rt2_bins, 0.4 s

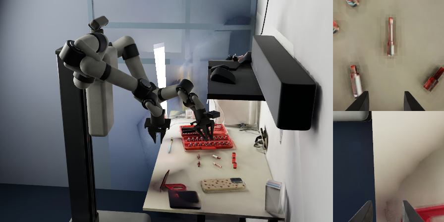R 302 -285 154, 0 17 -99, 100 -1 0, 22. L 512 -143 112, 35 -39 -85, -76 -65 -1, 26. Camera 489 -1752 825, -10 93 -34, 99 10 0

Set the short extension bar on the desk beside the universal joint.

0 128 128 128 128 128 128 189 128 128 128 128 129 128 179
